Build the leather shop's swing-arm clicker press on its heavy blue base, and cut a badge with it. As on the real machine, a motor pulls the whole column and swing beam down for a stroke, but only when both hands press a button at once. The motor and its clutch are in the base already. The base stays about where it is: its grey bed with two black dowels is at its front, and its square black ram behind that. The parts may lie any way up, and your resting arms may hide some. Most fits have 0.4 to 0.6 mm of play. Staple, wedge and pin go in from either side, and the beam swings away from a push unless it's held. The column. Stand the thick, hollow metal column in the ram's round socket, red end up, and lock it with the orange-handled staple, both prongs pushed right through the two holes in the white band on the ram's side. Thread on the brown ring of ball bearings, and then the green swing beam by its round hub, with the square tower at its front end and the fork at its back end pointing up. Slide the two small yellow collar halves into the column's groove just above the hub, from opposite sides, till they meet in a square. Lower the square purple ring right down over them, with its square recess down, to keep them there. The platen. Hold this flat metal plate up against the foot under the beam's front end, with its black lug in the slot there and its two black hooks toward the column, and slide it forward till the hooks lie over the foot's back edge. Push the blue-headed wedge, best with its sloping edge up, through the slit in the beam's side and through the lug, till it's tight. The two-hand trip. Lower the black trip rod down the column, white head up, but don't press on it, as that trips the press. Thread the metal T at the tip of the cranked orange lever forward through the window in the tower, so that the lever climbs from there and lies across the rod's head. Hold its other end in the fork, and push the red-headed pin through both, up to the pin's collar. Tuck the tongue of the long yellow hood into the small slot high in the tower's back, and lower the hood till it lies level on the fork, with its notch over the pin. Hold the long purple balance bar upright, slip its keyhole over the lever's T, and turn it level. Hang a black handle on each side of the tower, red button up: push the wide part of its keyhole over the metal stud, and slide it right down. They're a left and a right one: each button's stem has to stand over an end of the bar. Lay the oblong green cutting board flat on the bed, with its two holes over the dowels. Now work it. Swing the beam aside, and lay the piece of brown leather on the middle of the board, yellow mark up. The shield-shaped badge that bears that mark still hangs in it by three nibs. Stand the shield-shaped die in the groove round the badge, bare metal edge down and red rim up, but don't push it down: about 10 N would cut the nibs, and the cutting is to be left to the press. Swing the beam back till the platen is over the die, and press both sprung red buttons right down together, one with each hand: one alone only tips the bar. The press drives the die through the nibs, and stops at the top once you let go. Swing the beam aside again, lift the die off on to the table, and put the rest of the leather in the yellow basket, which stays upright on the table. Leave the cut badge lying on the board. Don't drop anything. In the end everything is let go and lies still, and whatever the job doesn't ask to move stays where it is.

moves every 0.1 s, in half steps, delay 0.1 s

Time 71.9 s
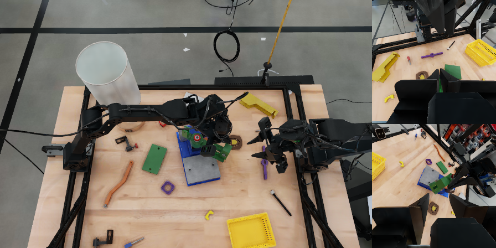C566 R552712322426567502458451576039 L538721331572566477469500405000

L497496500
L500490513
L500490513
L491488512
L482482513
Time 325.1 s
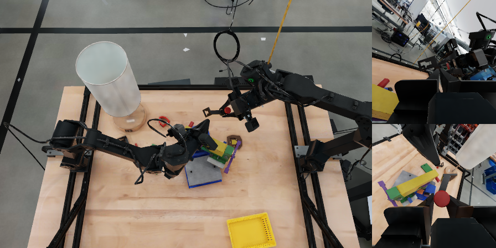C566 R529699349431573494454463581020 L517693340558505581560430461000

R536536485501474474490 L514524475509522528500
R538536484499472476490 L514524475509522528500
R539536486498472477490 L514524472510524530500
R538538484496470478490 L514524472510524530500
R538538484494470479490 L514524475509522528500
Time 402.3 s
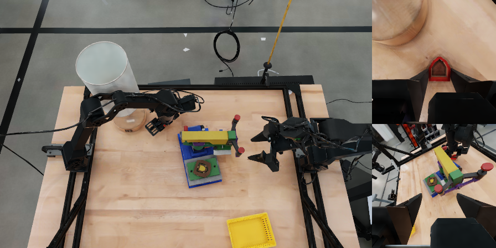C566 R552711322425566500524528593070 L472762368483597518572500569040

L493446480500504500490
L486438458500508500490
L480442440500512500490
L478448434500512500490
L477450425500516500490
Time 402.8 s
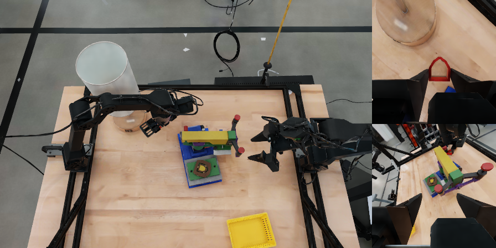C566 R552711322425566500524528593070 L470748359484597519577500564040

L476448421500518500490
L483458423500520500490
L489468428500520500490
L491474432498520501490
L500482430500520500490
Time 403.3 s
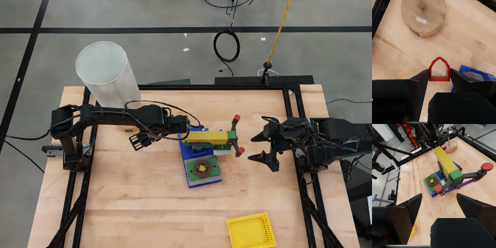C566 R552711322425566500524528593070 L466738341487597521586500551040

L509490428500522500490
L512494429500522500490
L516498431500522500490
L521504432500520500490
L525508429500520500490
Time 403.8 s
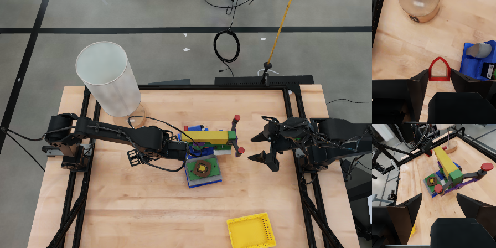C566 R552711322425566500524528593070 L469736323492597523594500534040

L525514434500518500490
L529516436500518500490
L533516438499516498490
L532518436499514498490
L532522436500514500490
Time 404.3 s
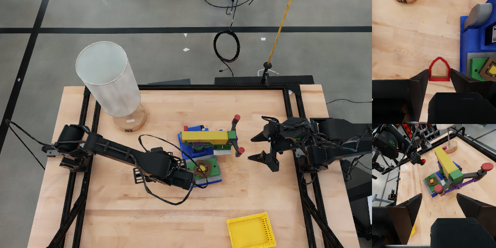C566 R552711322425566500524528593070 L475740307495597524598501518040

L535522439502512499490
L535522439500512500490
L535522439500510500490
L535522439499510498490
L535524439500508500490
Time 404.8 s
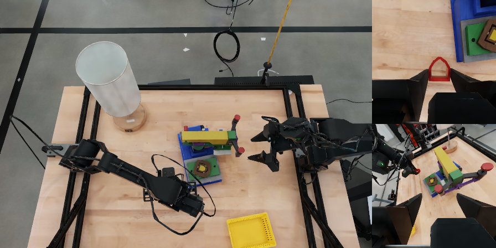C566 R552711322425566500524528593070 L484746292498597525600500508040

L535524439500508500490
L533522443500508500490
L519514466
L514518475500504500490
L515524476
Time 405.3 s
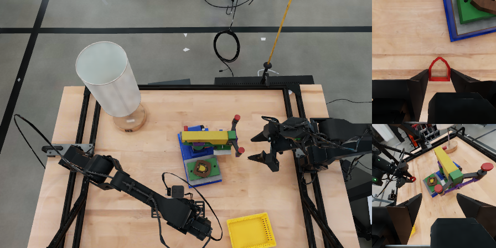C566 R552711322425566500524528593070 L491752279500597525600500501040

L514526475
L510522480499502498490
L508514487
L505514494
L503516498
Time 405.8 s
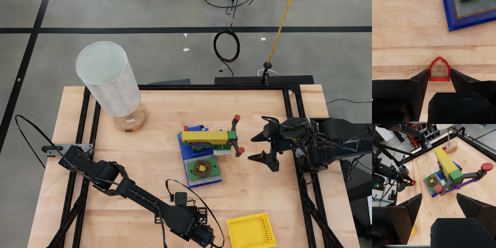C566 R552711322425566500524528593070 L493757275500597525600500500040

L499514498
L499512498
L500510500
L502510499
L500510500
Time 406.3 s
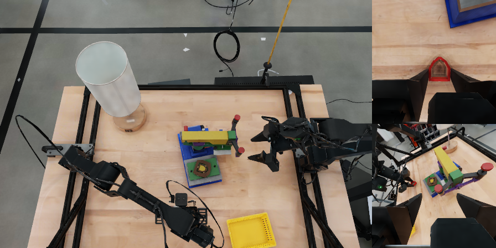C566 R552711322425566500524528593070 L494760275500597525600500500040

L500508500
L498506501
hold
hold
hold
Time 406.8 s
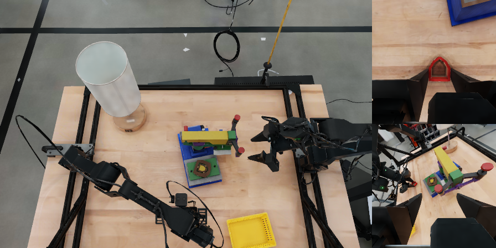C566 R552711322425566500524528593070 L493762275500597525600500500040

hold
R500498500500500500494 L500500500500500500514
R500500500500500500494 L499500498501502502514
L500500500500500500512
hold
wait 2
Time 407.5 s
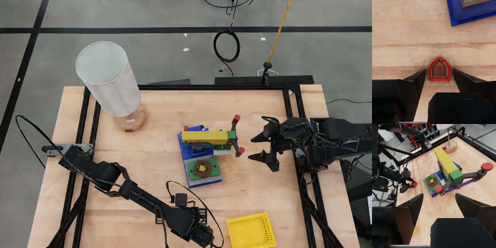C566 R552711322425566500524528593064 L493762275500597525600500500052

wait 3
R489490476500490497500 L500476493
R479482451501480494500 L497454490
R467486440501478492500 L488446501495508496500
R462496439502478489500 L479452518491516494500
R465500446503482490500 L481462522491518492500
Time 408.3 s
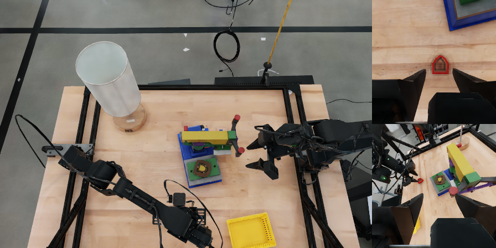C566 R547709312428569490513527595064 L492754274502597523600499497052

R461512454504486489500 L478468527491520492500
R453526457505490486500 L473472530490520490500
R451532461505490486500 L474476532489520488500
R452534463505492486500 L475474534490522487500
R451538464506494485500 L472474533492522486500
